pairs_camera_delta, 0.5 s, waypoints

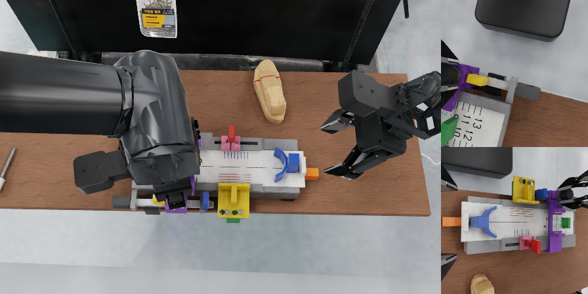R 181 6 792, -58 33 75, 2 -91 42, 71. L -75 77 805, 0 43 90, -21 -88 42, 24. Camera 936, 0 -42 -91

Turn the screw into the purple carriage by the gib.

R: position x=+0 y=+0 z=+0 rotation rx=+0.0 ry=-0.1 rz=+0.1 grip=-1 | L: position x=-4 y=+1 z=+1 rotation rx=+0.3 ry=+16.1 rz=+34.1 grip=-24
